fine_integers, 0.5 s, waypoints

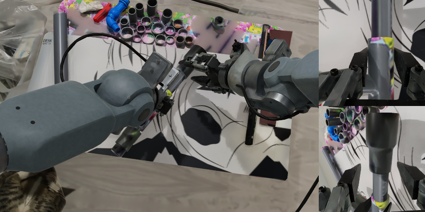R 575 -120 69, 52 49 -70, -53 -46 -71, 53. L 531 -48 55, 29 -29 -91, -77 -64 -4, 33. Camera 171 41 1043, 32 -7 -94, -22 -97 0
57502,-11987,6939,-21751,9756,-3800,5303,53053,-4758,5537,26548,-12660,5990,3283

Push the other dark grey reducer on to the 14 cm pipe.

54422,-13923,12082,-21501,8550,-2704,5302,53209,-4677,5912,24406,-15127,5741,0
